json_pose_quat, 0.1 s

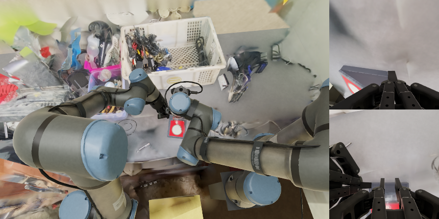R 381 -88 62, 27 -7 -96, -23 -97 1, 20. L 387 -36 23, -29 -39 -88, 95 -23 -21, 0. Camera 5 3 952, 42 -2 -91, -10 -99 -2
{"right": {"position": [0.381, -0.088, 0.062], "rotation": [0.020, 0.983, -0.113, 0.141], "gripper": 0.020}, "left": {"position": [0.387, -0.036, 0.023], "rotation": [0.060, 0.747, 0.617, -0.241], "gripper": 0.000}}

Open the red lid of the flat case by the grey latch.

{"right": {"position": [0.377, -0.087, 0.073], "rotation": [0.024, 0.975, -0.113, 0.189], "gripper": 0.000}}
